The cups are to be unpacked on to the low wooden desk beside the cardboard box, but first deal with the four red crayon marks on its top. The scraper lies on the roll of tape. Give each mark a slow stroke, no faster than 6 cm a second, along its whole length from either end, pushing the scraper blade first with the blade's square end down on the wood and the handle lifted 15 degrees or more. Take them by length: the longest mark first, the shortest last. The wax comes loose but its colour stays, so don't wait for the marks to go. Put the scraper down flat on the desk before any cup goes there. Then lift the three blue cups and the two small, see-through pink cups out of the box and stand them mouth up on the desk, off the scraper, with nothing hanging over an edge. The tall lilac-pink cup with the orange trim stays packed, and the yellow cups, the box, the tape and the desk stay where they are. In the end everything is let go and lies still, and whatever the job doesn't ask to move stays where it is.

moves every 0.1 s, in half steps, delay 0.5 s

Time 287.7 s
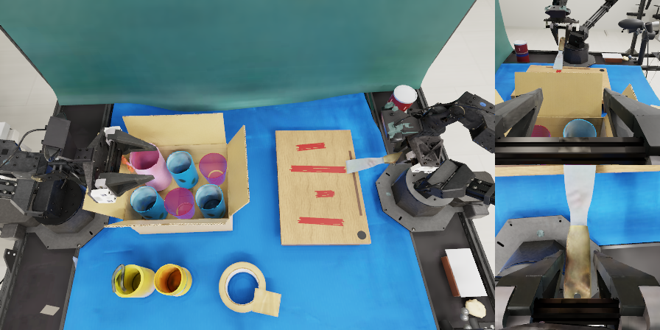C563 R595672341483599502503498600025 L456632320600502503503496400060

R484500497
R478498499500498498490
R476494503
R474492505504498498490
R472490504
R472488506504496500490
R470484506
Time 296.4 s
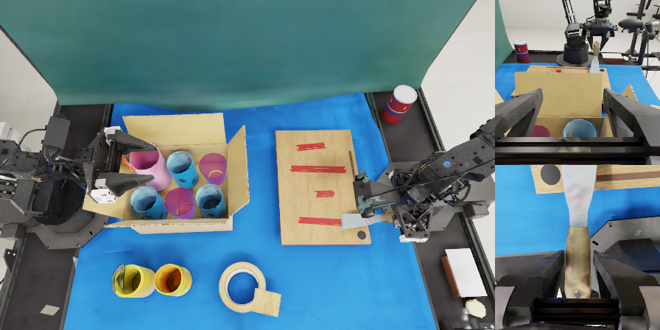C563 R586673303511599500506500600025 L456632320600502503503496400060

R470492498
R470492498
R470492498
R470494498498500498490
R468492498
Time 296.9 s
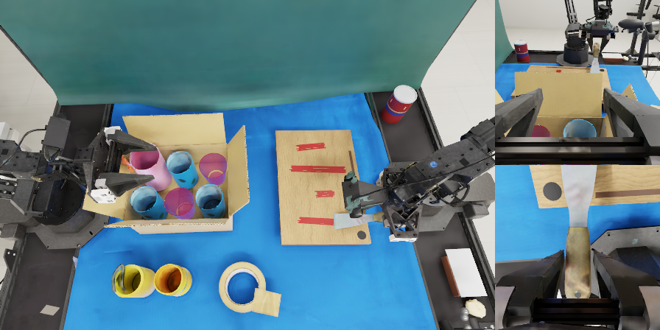C563 R581673303513599500506499600025 L456632320600502503503496400060

R470492498
R470492500
R470492500498500500490
R470492500
R470492500498500498490
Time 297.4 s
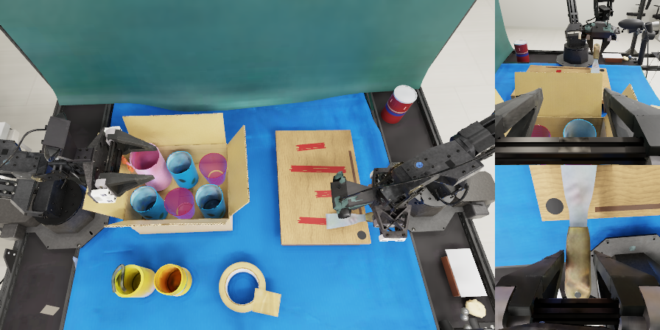C563 R576673303514599500506499600025 L456632320600502503503496400060

R470492500
R470490500
R470492500496500500490
R470492500
R472492500
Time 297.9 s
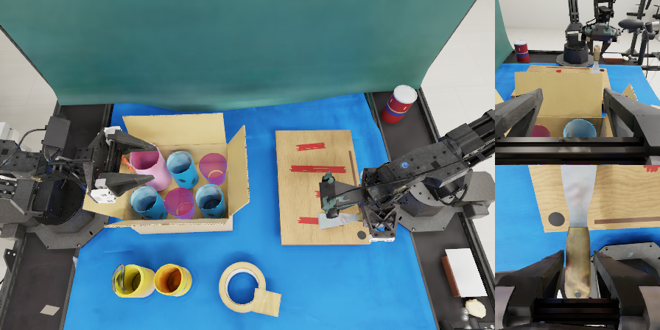C563 R571673303516599500506499600025 L456632320600502503503496400060

R470490500498500500490
R470490500
R470492500
R470490500498500500490
R468490500
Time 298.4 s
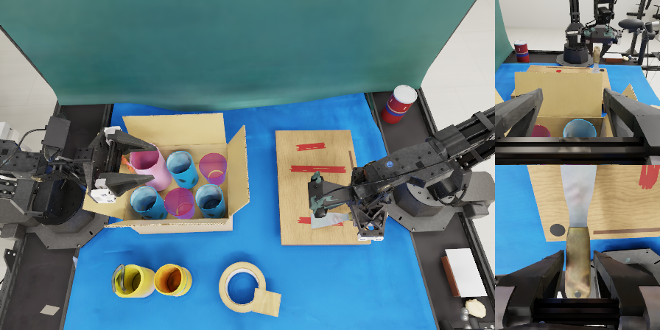C563 R566672304518598500506499600025 L456632320600502503503496400060

R470490500498500500490
R470492502
R470490502498500500490
R470490502
R476484503
